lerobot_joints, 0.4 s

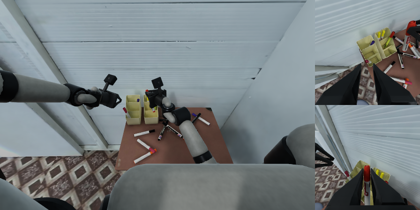R joints 13 0 -31 -119 -9 31 -14, 558 110 239, 75 63 -18, 63 -77 -6, 18. L joints -84 58 -109 -88 89 -1 -6, 519 269 225, 64 -30 -71, -43 -90 -1, 29. Torso joints 692. Base. Camera 63 58 654, 70 0 -72, 0 -100 0
{"right_j1.pos": 12.7, "right_j2.pos": 0.5, "right_j3.pos": -31.1, "right_j4.pos": -119.4, "right_j5.pos": -8.8, "right_j6.pos": 31.0, "right_j7.pos": -14.0, "right_grip.pos": 20, "left_j1.pos": -83.8, "left_j2.pos": 58.2, "left_j3.pos": -109.3, "left_j4.pos": -87.9, "left_j5.pos": 89.3, "left_j6.pos": -1.2, "left_j7.pos": -5.6, "left_grip.pos": 32, "t1.pos": 691.9, "forward.pos": 0.0, "left.pos": 0.0, "turn_left.pos": 0.0}

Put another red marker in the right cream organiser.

{"right_j1.pos": 10.8, "right_j2.pos": -4.3, "right_j3.pos": -28.0, "right_j4.pos": -107.2, "right_j5.pos": -8.4, "right_j6.pos": 12.2, "right_j7.pos": -17.8, "right_grip.pos": 0, "left_j1.pos": -83.8, "left_j2.pos": 58.2, "left_j3.pos": -109.3, "left_j4.pos": -87.9, "left_j5.pos": 89.3, "left_j6.pos": -1.2, "left_j7.pos": -5.6, "left_grip.pos": 33, "t1.pos": 691.9, "forward.pos": 0.0, "left.pos": 0.0, "turn_left.pos": 0.0}
